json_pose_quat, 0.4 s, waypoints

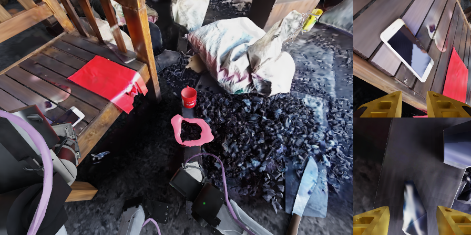R 119 -7 84, 19 9 -98, 42 -91 0, 41. L 166 350 402, 42 73 -53, 72 9 69, 20. Camera 102 21 700, 45 14 -88, 16 -98 -7
{"right": {"position": [0.119, -0.007, 0.084], "rotation": [0.022, -0.971, -0.213, -0.103], "gripper": 0.041}, "left": {"position": [0.166, 0.350, 0.402], "rotation": [0.022, -0.473, -0.737, -0.483], "gripper": 0.020}}

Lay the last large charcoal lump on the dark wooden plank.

{"right": {"position": [0.141, -0.033, 0.130], "rotation": [0.020, -0.977, -0.183, -0.106], "gripper": 0.042}, "left": {"position": [0.165, 0.351, 0.402]}}
